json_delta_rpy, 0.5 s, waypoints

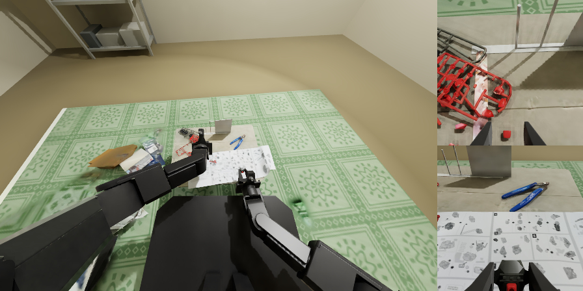R 404 -88 79, 93 11 -34, 12 -99 0, 26. L 580 110 41, 75 3 -66, 2 -100 -2, 24. Base. Camera 218 26 645, 50 0 -86, -1 -100 0

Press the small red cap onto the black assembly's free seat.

{"right": {"position": {"x": 0.1, "y": 0.0, "z": 0.2}, "rotation": {"roll": -0.1, "pitch": -0.1, "yaw": 0.0}, "grip": 0.13}, "left": {"position": {"x": -0.9, "y": 0.6, "z": -2.1}, "rotation": {"roll": -0.5, "pitch": 0.5, "yaw": 0.3}, "grip": 0.23}}
